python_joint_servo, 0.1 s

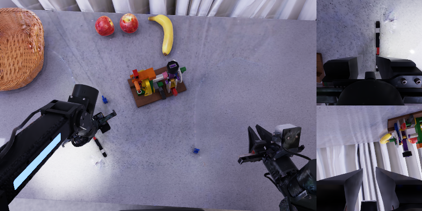R joints -20 45 14 4 -28 -5, 283 -266 191, 89 20 -41, -14 98 17, 21. L joints -12 105 61 -41 -1 -41, 318 189 77, 8 1 -100, -49 87 -3, 30. Camera 156 -5 766, 34 -1 -94, -3 -100 0
right.servo_j([-0.348, 0.791, 0.248, 0.062, -0.493, -0.087])
right.gripper.move(0.021)
left.servo_j([-0.216, 1.838, 1.057, -0.712, -0.010, -0.723])
left.gripper.move(0.030)

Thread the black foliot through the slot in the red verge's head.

right.servo_j([-0.452, 0.594, 0.205, -0.090, -0.485, -0.258])
right.gripper.move(0.020)
left.servo_j([-0.174, 1.892, 0.972, -0.645, 0.022, -0.721])
left.gripper.move(0.031)
